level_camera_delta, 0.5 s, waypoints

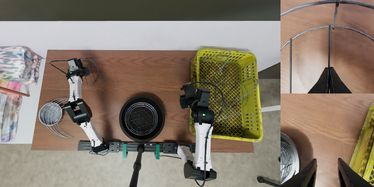R 247 837 177, -17 82 55, 95 0 30, 32. L -438 1036 401, -17 89 43, 94 2 33, 3. Camera 1102, -1 98 22, 100 1 0

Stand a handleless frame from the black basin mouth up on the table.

R500500500500500500499 L479548521498502498497
